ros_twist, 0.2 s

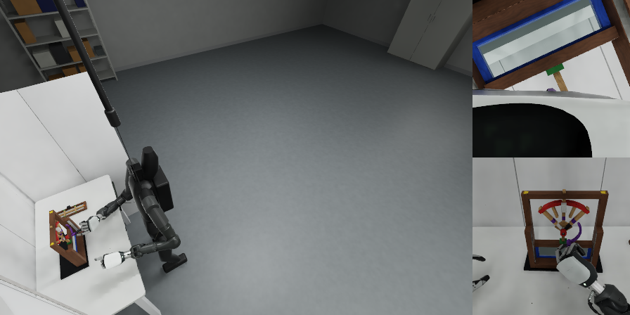R 518 -12 159, 97 9 -22, 1 91 41, 16, tips -58 134 172, -53 173 165, -41 122 106, -58 127 97, -85 124 93. L 404 264 171, 66 -61 -44, 69 26 67, 45, tips -5 119 188, -5 185 181, 5 124 115, 24 130 113, 45 130 116. Camera -29 1224 1692, -37 -59 -72, -84 53 0

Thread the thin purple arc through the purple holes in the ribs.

right_twist: {linear: {x: 0.027, y: -0.012, z: -0.042}, angular: {x: -0.12, y: 0.05, z: 0.00}}
right_gripper: {position: 0.000}
right_thumb: {thumb_x: 0.000, thumb_y: 0.000, thumb_z: 0.000}
right_index: {index_x: 0.000, index_y: 0.000, index_z: 0.000}
right_middle: {middle_x: 0.000, middle_y: 0.000, middle_z: 0.000}
right_ring: {ring_x: 0.000, ring_y: 0.000, ring_z: 0.000}
right_little: {little_x: 0.000, little_y: 0.000, little_z: 0.000}
left_twist: {linear: {x: 0.000, y: 0.000, z: 0.000}, angular: {x: 0.00, y: 0.00, z: 0.00}}
left_gripper: {position: 0.050}
left_thumb: {thumb_x: 0.000, thumb_y: 0.000, thumb_z: 0.000}
left_index: {index_x: 0.000, index_y: 0.000, index_z: 0.000}
left_middle: {middle_x: 0.000, middle_y: 0.000, middle_z: 0.000}
left_ring: {ring_x: 0.000, ring_y: 0.000, ring_z: 0.000}
left_little: {little_x: 0.000, little_y: 0.000, little_z: 0.000}
